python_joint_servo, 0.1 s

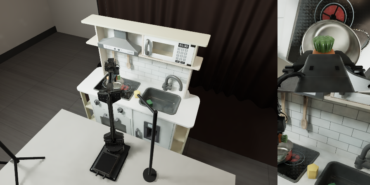R joints 26 15 -18 -2 78 95, 360 169 89, 24 9 -97, -90 -34 -26, 35. Camera -436 -312 818, 68 27 -68, 37 -93 0
arm.servo_j([0.452, 0.254, -0.313, -0.032, 1.370, 1.662])
arm.gripper.move(0.035)

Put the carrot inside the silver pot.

arm.servo_j([0.448, 0.250, -0.281, -0.034, 1.341, 1.666])
arm.gripper.move(0.023)
